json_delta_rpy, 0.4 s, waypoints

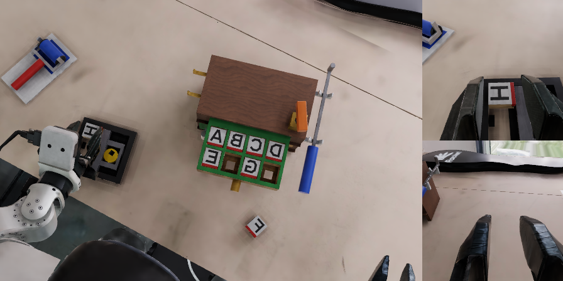R 235 -267 140, 96 17 -20, 17 -99 0, 28. L 192 234 50, 85 20 -48, 23 -97 0, 33. Camera 146 -27 832, 17 10 -98, 50 -87 0

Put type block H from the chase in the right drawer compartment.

{"right": {"position": {"x": 0.5, "y": -0.1, "z": 0.0}, "rotation": {"roll": 0.6, "pitch": 0.4, "yaw": -0.3}}, "left": {"position": {"x": -5.3, "y": -3.5, "z": -4.2}, "rotation": {"roll": -0.5, "pitch": 1.0, "yaw": -0.4}, "grip": 0.39}}
